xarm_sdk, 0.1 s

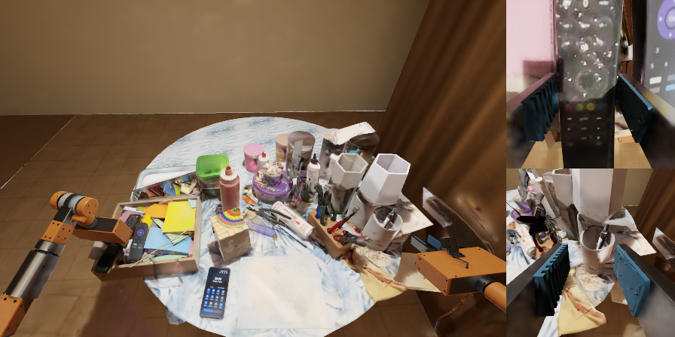R 405 -457 259, 88 9 -47, 10 -99 1, 37. L 485 470 114, 17 -1 -98, -12 -99 -1, 46. Base. Camera 59 0 852, 73 1 -68, 0 -100 -1
right.set_servo_cartesian([405.4, -457.3, 258.8, 179.1, -62.0, 6.7])
right.set_gripper_position(359)
left.set_servo_cartesian([485.2, 469.8, 114.1, -179.5, -10.0, -6.8])
left.set_gripper_position(440)
base.move(0.0, 0.0, 0.0)

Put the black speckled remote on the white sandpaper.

right.set_servo_cartesian([405.4, -457.2, 258.7, 179.3, -62.1, 6.6])
right.set_gripper_position(363)
left.set_servo_cartesian([483.8, 470.4, 124.9, -179.5, -10.0, -6.9])
left.set_gripper_position(289)
base.move(-0.1, 0.0, 0.0)
